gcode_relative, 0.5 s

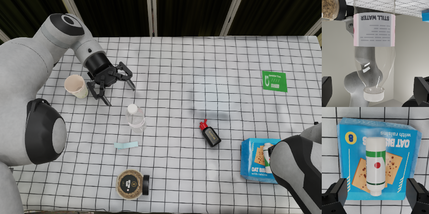R 362 -382 162, 0 0 -100, -4 100 0, 62. L 515 129 169, -75 -65 -14, 65 -76 0, 85. Camera 238 -23 862, 34 3 -94, 7 -100 0

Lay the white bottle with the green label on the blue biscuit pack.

M2
